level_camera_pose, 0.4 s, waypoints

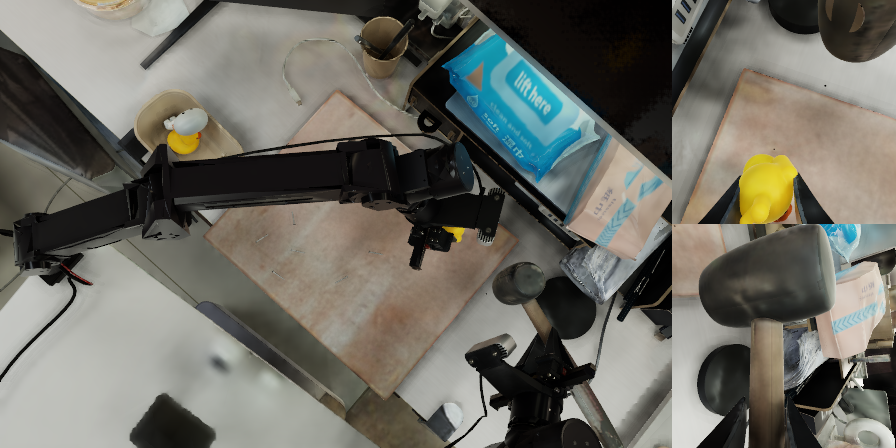R 289 875 1, 34 50 80, 51 -81 29, 20. L 174 921 164, 54 82 -18, -30 -1 -95, 30. Camera 1022, 0 98 18, 100 0 0
R572719250534550580551419529020 L544730291554582482470499405030

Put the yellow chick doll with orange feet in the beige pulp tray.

R572719250534550580551419529000 L506724304547584473448502414000
